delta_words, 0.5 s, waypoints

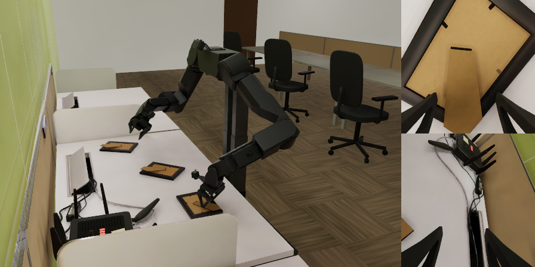R -325 627 1705, -20 43 -88, -71 -68 -17, 53. L 31 802 1355, -22 97 14, 55 0 84, 75. Base. Camera 839, 0 34 94, 100 0 0

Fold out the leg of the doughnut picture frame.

R right 0 tipaway 0 open 1 L left 3 down 11 away 3 tipaway 0 close 2 B500500500
